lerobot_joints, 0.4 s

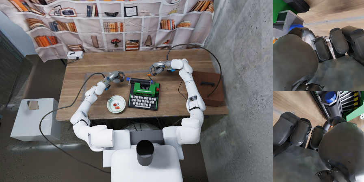R joints -16 -32 -25 -68 -17 19 61, 602 -117 162, -36 42 -83, -92 -27 27, 0, tips -40 -160 226, -41 -165 226, -14 -138 140, 5 -143 133, 20 -150 124. L joints 23 45 52 -64 4 -27 1, 623 117 101, 1 -71 -71, 100 1 0, 0, tips -56 164 213, -58 169 214, -32 150 130, -9 154 129, 2 168 111. Camera -173 44 1332, 47 -2 -88, -6 -100 -1
{"right_j1.pos": -16.4, "right_j2.pos": -32.1, "right_j3.pos": -25.0, "right_j4.pos": -68.4, "right_j5.pos": -16.8, "right_j6.pos": 18.9, "right_j7.pos": 61.3, "right_grip.pos": 0, "right_thumb_x.pos": -39.8, "right_thumb_y.pos": -159.8, "right_thumb_z.pos": 226.3, "right_index_x.pos": -40.6, "right_index_y.pos": -165.0, "right_index_z.pos": 225.7, "right_middle_x.pos": -14.2, "right_middle_y.pos": -138.3, "right_middle_z.pos": 140.1, "right_ring_x.pos": 4.9, "right_ring_y.pos": -143.2, "right_ring_z.pos": 133.3, "right_little_x.pos": 20.4, "right_little_y.pos": -149.9, "right_little_z.pos": 123.8, "left_j1.pos": 23.2, "left_j2.pos": 44.8, "left_j3.pos": 51.7, "left_j4.pos": -64.4, "left_j5.pos": 3.5, "left_j6.pos": -26.9, "left_j7.pos": 0.5, "left_grip.pos": 0, "left_thumb_x.pos": -56.4, "left_thumb_y.pos": 163.6, "left_thumb_z.pos": 212.7, "left_index_x.pos": -57.7, "left_index_y.pos": 169.3, "left_index_z.pos": 213.5, "left_middle_x.pos": -32.4, "left_middle_y.pos": 150.2, "left_middle_z.pos": 130.1, "left_ring_x.pos": -9.5, "left_ring_y.pos": 153.7, "left_ring_z.pos": 128.6, "left_little_x.pos": 2.3, "left_little_y.pos": 168.0, "left_little_z.pos": 110.9}

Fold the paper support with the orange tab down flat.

{"right_j1.pos": -14.3, "right_j2.pos": -28.7, "right_j3.pos": -30.6, "right_j4.pos": -66.5, "right_j5.pos": -18.4, "right_j6.pos": 16.3, "right_j7.pos": 56.8, "right_grip.pos": 0, "right_thumb_x.pos": -39.9, "right_thumb_y.pos": -159.7, "right_thumb_z.pos": 226.4, "right_index_x.pos": -40.6, "right_index_y.pos": -165.0, "right_index_z.pos": 225.7, "right_middle_x.pos": -14.2, "right_middle_y.pos": -138.3, "right_middle_z.pos": 140.1, "right_ring_x.pos": 4.9, "right_ring_y.pos": -143.2, "right_ring_z.pos": 133.3, "right_little_x.pos": 20.4, "right_little_y.pos": -149.9, "right_little_z.pos": 123.8, "left_j1.pos": 23.2, "left_j2.pos": 44.8, "left_j3.pos": 51.7, "left_j4.pos": -64.3, "left_j5.pos": 3.5, "left_j6.pos": -26.9, "left_j7.pos": 0.5, "left_grip.pos": 0, "left_thumb_x.pos": -56.4, "left_thumb_y.pos": 163.5, "left_thumb_z.pos": 212.7, "left_index_x.pos": -57.7, "left_index_y.pos": 169.3, "left_index_z.pos": 213.5, "left_middle_x.pos": -32.4, "left_middle_y.pos": 150.2, "left_middle_z.pos": 130.2, "left_ring_x.pos": -9.5, "left_ring_y.pos": 153.7, "left_ring_z.pos": 128.6, "left_little_x.pos": 2.2, "left_little_y.pos": 168.1, "left_little_z.pos": 110.8}
